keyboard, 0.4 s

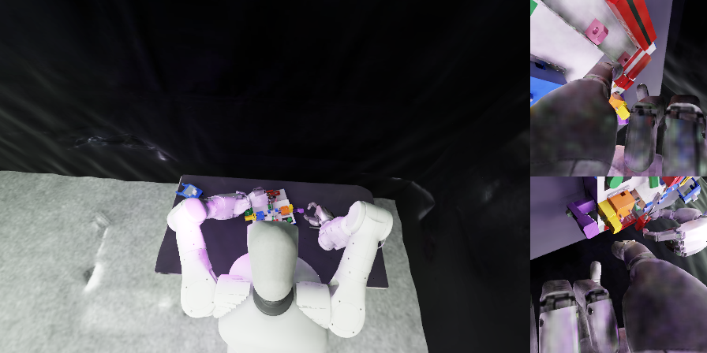R 247 1174 529, -57 71 42, -58 2 -81, 26, tips -39 -77 199, -35 -110 197, -18 -75 99, 1 -78 91, 19 -87 80. L 46 1212 620, 33 76 56, 83 -52 22, 31, tips -44 76 197, -42 115 198, -17 75 101, 3 76 93, 21 82 84. Camera 1324, 2 85 53, 100 -2 0

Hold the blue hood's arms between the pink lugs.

L> a4 r8 s6 z2
